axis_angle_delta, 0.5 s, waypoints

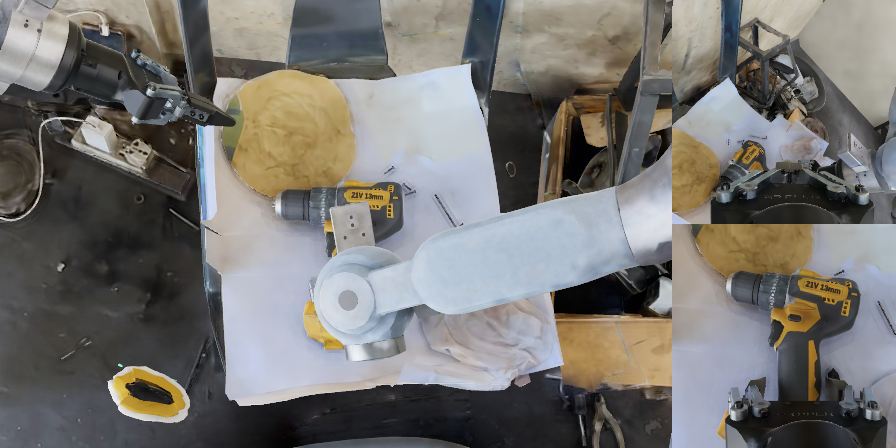R 353 -21 48, 23 -1 -97, 7 -100 3, 67. L 485 102 297, -20 -78 -60, -77 -26 58, 0. Camera 113 27 1291, 25 -2 -97, -9 -100 0

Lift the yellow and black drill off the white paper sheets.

right position: 0.1 0.0 -0.3; rotation: -0.72 -0.58 -0.37 0.3; gripper: 0.6
left position: 0.0 0.0 0.0; rotation: 0.38 -0.29 -0.87 0.1
